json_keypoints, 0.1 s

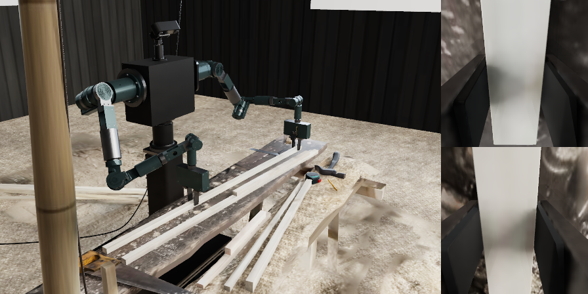R 308 -169 16, 1 0 -100, 100 -10 1, 26. L 394 704 14, 1 0 -100, -100 10 -1, 26. Camera 1331 -1483 870, -52 78 -34, 83 56 0
{"right": {"points": [306.4, -169.2, 135.6, 285.1, -166.6, 15.3, 331.0, -171.2, 16.0]}, "left": {"points": [392.0, 704.3, 134.1, 370.8, 706.6, 13.7, 416.7, 702.2, 14.4]}}

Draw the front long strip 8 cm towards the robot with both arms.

{"right": {"points": [304.9, -168.3, 135.5, 295.8, -167.3, 15.4, 315.7, -169.4, 15.5]}, "left": {"points": [391.0, 705.4, 134.1, 382.3, 705.7, 14.0, 402.2, 703.8, 14.2]}}
